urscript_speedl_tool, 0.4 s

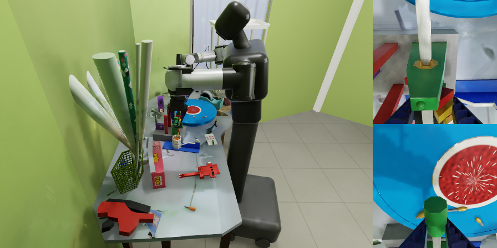R -14 753 1375, -5 97 -25, 98 0 -18, 22. L -52 755 1136, -1 100 0, 98 1 -18, 42. Camera 886, 0 57 82, 100 0 0

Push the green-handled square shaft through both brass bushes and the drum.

speedl(in_tool([-0.016, -0.002, 0.004, 0.00, 0.00, 0.00]), a=5) # right
rq_move(255) # right
speedl(in_tool([0.000, 0.000, 0.000, 0.00, 0.00, 0.00]), a=5) # left
rq_move(255) # left
